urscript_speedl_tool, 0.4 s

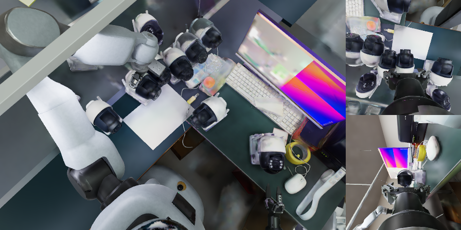R 430 1058 -20, 6 -7 100, 1 100 7, 102. L -136 972 430, -12 99 7, -56 -1 -83, 101. Camera 1182, 0 96 26, 100 0 0

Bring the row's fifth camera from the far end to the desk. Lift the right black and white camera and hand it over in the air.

speedl(in_tool([-0.005, 0.007, 0.074, 0.01, 0.01, 0.00]), a=5) # right
rq_move(0) # right
speedl(in_tool([0.039, -0.003, 0.064, 0.00, 0.01, 0.05]), a=5) # left
rq_move(0) # left
